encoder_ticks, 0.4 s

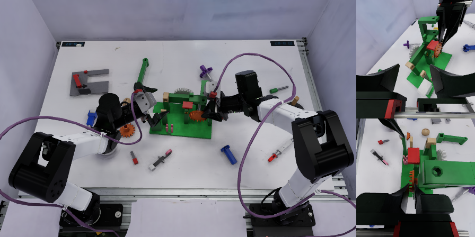R joints 19 96 53 -2 -53 -44, 330 -67 113, 14 89 -43, 99 -12 6, 13. L joints -21 86 30 50 36 23, 349 81 168, 54 -84 -10, -81 -49 -32, 84. Camera -155 3 955, 48 2 -88, 0 -100 -2
2260,3138,2649,2023,1446,1551,13,1810,3023,2386,2612,2459,2311,84

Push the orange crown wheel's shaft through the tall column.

2262,3138,2667,1980,1452,1548,0,1810,3023,2386,2612,2459,2311,84
